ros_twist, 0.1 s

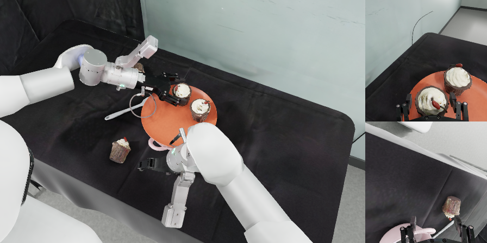R 331 -10 114, -1 49 -87, -45 77 44, 70. L 562 39 165, 45 -80 -40, -86 -51 3, 71. Camera 73 -227 871, 47 25 -84, 47 -88 0

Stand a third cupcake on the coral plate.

right_twist: {linear: {x: -0.006, y: 0.046, z: -0.004}, angular: {x: 0.01, y: 0.12, z: -0.08}}
right_gripper: {position: 0.071}
left_twist: {linear: {x: -0.013, y: 0.022, z: 0.020}, angular: {x: 0.00, y: 0.00, z: 0.00}}
left_gripper: {position: 0.071}
